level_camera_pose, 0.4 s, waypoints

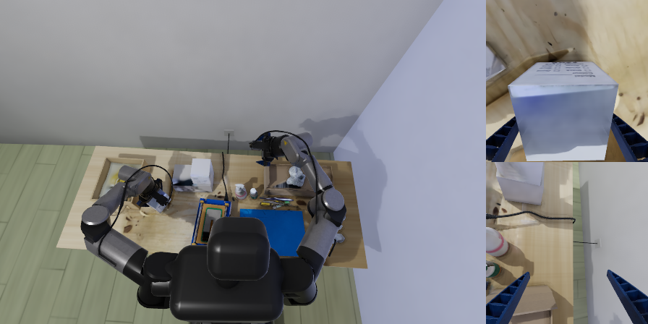R 93 1041 584, -49 82 31, 3 -34 94, 100. L -448 1219 403, 0 100 0, -52 0 -85, 100. Camera 1299, 1 89 45, 100 -2 0
R523760396451582531503466594100 L388805351500600500448500415100

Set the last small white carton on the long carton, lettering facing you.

R523760396451582530502466594101 L388805351500600500448500415055
